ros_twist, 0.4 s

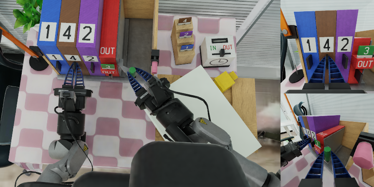R 398 70 178, 72 66 -21, 68 -74 0, 20. L 424 265 139, 99 0 14, 0 -100 0, 8. Camera 96 33 1106, 25 1 -97, 5 -100 0

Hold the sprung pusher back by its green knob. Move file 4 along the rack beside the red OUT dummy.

right_twist: {linear: {x: 0.002, y: -0.017, z: 0.001}, angular: {x: 0.00, y: 0.00, z: 0.00}}
right_gripper: {position: 0.008}
left_twist: {linear: {x: 0.000, y: 0.003, z: -0.002}, angular: {x: 0.01, y: 0.02, z: 0.00}}
left_gripper: {position: 0.000}
